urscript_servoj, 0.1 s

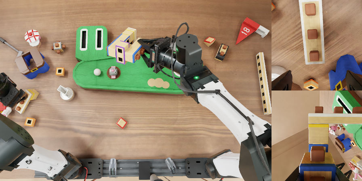R joints 24 88 54 13 -27 104, 384 7 227, 57 76 -32, -50 1 -86, 31. L joints 42 103 77 -62 12 -96, 272 456 96, 18 -13 -98, 66 75 2, 65. Camera 32 22 907, 28 1 -96, -1 -100 -1
servoj([0.4236, 1.5407, 0.9385, 0.2244, -0.4716, 1.8070]) # right
rq_move(174) # right
servoj([0.7384, 1.7966, 1.3493, -1.0762, 0.2079, -1.6720]) # left
rq_move(88) # left

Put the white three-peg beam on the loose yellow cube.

rq_move(207) # right
servoj([0.7327, 1.8030, 1.3240, -1.0431, 0.1947, -1.7347]) # left
rq_move(87) # left
